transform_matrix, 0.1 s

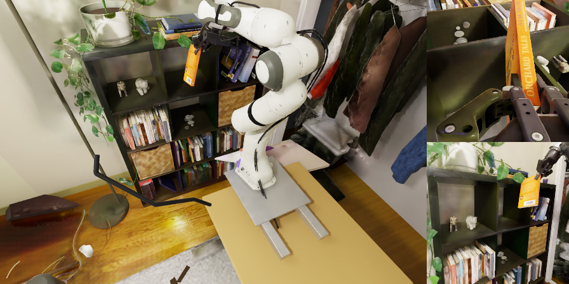R 455 107 714, 40 31 -86, 2 94 35, 18. Camera -646 505 1211, 65 -29 -70, -40 -92 0
matrix: -0.916 0.021 0.401 0.455 0.156 0.938 0.309 0.107 -0.370 0.346 -0.862 0.714; gripper: 0.018

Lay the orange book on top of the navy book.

matrix: -0.921 0.017 0.389 0.450 0.229 0.831 0.507 0.104 -0.315 0.556 -0.769 0.764; gripper: 0.000
